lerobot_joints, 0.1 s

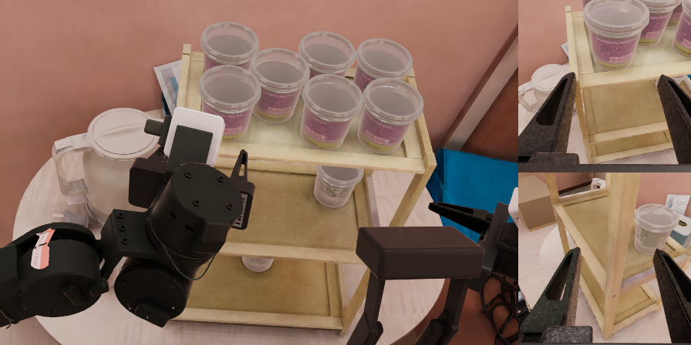R joints 27 50 -33 -13 27 -6, 189 -151 328, 58 80 -13, 81 -59 1, 58. L joints -82 70 -91 39 62 -18, 193 143 465, 93 -31 -20, -32 -95 0, 67. Camera -250 218 954, 64 -19 -75, -14 -98 13
{"right_j1.pos": 26.9, "right_j2.pos": 49.6, "right_j3.pos": -32.6, "right_j4.pos": -12.6, "right_j5.pos": 27.4, "right_j6.pos": -6.1, "right_grip.pos": 59, "left_j1.pos": -82.1, "left_j2.pos": 69.8, "left_j3.pos": -90.6, "left_j4.pos": 38.8, "left_j5.pos": 62.3, "left_j6.pos": -17.9, "left_grip.pos": 67}

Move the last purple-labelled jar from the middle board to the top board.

{"done": true}
